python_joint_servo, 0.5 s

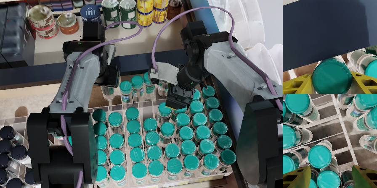R joints 4 129 107 -60 -20 -67, 460 -92 169, 10 35 -93, 95 -31 -2, 51. L joints -8 144 125 -52 3 7, 559 97 136, 33 -9 -94, -26 -97 0, 41. Camera 106 43 801, 50 -7 -86, -14 -99 0
right.servo_j([0.063, 2.253, 1.864, -1.053, -0.353, -1.164])
right.gripper.move(0.051)
left.servo_j([-0.137, 2.510, 2.185, -0.901, 0.046, 0.116])
left.gripper.move(0.041)

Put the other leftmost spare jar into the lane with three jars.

right.servo_j([0.070, 2.247, 1.923, -0.951, -0.265, -0.659])
right.gripper.move(0.050)
left.servo_j([-0.137, 2.395, 2.241, -1.055, 0.087, 0.216])
left.gripper.move(0.028)
